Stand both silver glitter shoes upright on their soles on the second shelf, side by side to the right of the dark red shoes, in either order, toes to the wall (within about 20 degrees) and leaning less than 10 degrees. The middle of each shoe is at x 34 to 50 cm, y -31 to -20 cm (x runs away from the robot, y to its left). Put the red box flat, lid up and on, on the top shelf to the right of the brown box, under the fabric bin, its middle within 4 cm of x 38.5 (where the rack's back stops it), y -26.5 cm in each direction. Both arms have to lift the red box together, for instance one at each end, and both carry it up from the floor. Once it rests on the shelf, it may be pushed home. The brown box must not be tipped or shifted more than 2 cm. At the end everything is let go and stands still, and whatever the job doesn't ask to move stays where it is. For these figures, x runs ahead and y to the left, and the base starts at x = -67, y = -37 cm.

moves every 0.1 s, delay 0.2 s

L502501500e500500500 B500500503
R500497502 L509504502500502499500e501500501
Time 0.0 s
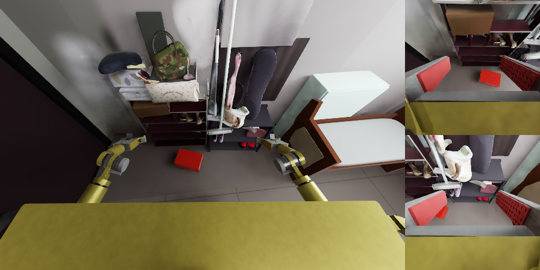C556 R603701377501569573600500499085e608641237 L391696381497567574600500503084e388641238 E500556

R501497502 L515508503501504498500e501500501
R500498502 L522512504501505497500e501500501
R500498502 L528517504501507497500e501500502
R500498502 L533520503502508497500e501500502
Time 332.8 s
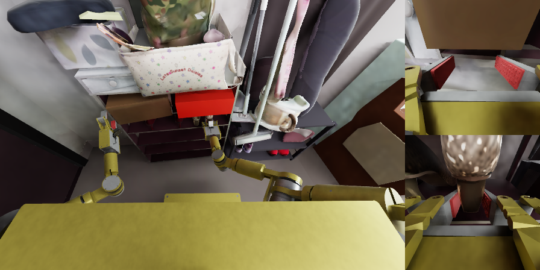C556 R511686410492535593600499509035e575627285 L380635373464492593499600508072e356632239 E500556

L499501490
L500501491
L500500490
L500500490
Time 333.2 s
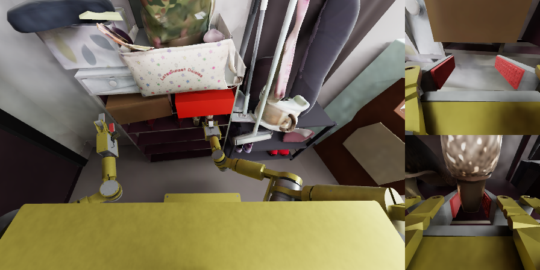C556 R511686410492535593600500509035e575627285 L380635369464492593499600508072e355632236 E500556

L500501491
L499501492
L499500495
R499500500 L500500496
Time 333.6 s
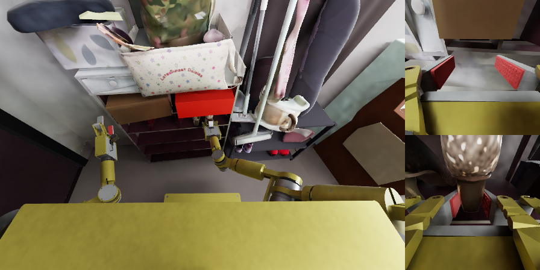C556 R511686410492535593600499509035e575626285 L380635364464492593499600508072e354631233 E500556

L500500495
L500500494
R499500500 L500500495e496498502
R499500499 L500501496e496498503
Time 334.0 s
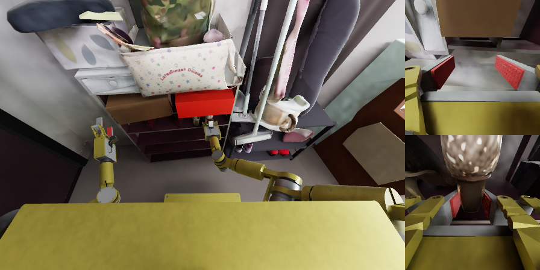C556 R511686410492535593600499509035e575626286 L380635363464492593499600508072e353630232 E500556

R499500500 L500500496
R499500500 L500500496
L500500497
R499500500 L500500497
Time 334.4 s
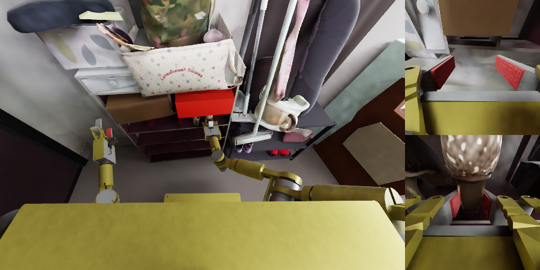C556 R511686410492535593600499509035e574626286 L380635361464492593499600508072e352630232 E500556

L500500497
R499500500 L500500498
L500500498
hold
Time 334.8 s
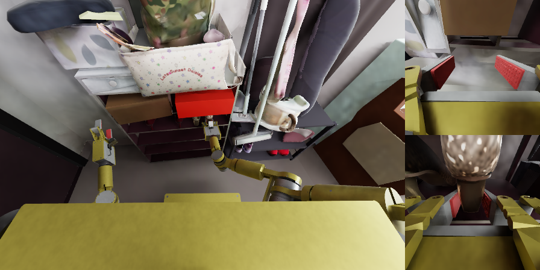C556 R511686410492535593600499509035e574626286 L380635360464492593499600508072e352629231 E500556

R498500500
R497500499 Le497499506
R497500499 Le497499506
R498500500
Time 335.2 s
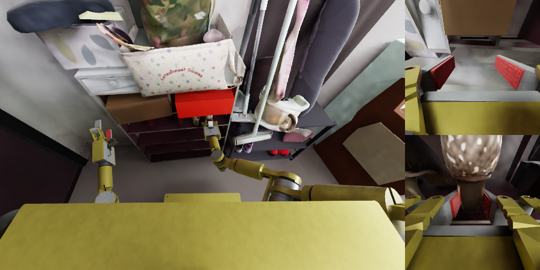C556 R510686410492535593600499509035e574626286 L380636359464493593499600508072e352629231 E500556

R498500500
R497499500
R497500500
R498500500
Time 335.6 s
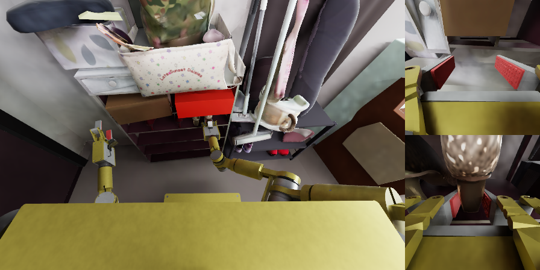C556 R510686410492535593600499509035e573625286 L380636359464493593499600508072e351629231 E500556

hold
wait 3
R499500500500500500524
R499500499500500500524
R500500500500500500523
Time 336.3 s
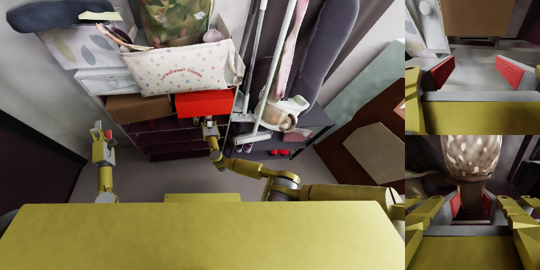C556 R509686410492535593600499509035e572625286 L380636359464492593499600508072e351629232 E500556

R500500500500500500508
hold
hold
hold
